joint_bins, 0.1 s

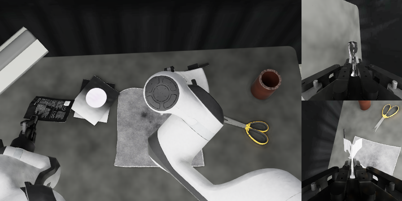R joints 28 -11 1 -131 -26 130 77, 495 -42 341, 36 -19 -91, -92 -25 -31, 5. L joints -1 10 30 -150 -134 134 27, 479 436 121, 86 -7 -51, 50 -10 86, 5. Camera 152 49 1268, 32 -1 -95, -4 -100 0

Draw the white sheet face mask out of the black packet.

128 128 128 129 128 128 128 1 131 139 128 129 110 117 128 0
